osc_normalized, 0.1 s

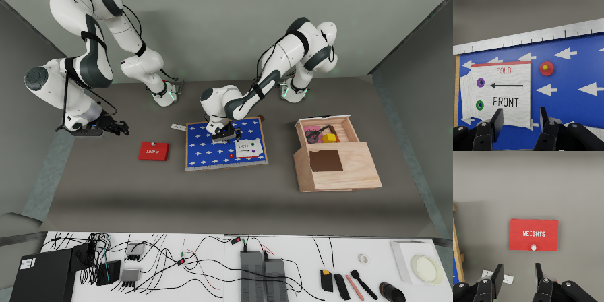R 500 -509 395, 0 0 -100, 0 -100 0, 43. L 471 42 209, 23 33 -92, 7 -95 -32, 50. Camera 833 38 1054, -33 -4 -94, 0 100 -4

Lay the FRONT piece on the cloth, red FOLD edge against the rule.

[0.000, 0.000, 0.000, 0.000, 0.000, 0.000, 0.02, -0.076, 0.088, -0.044, -0.125, 0.094, 0.000, -0.13]
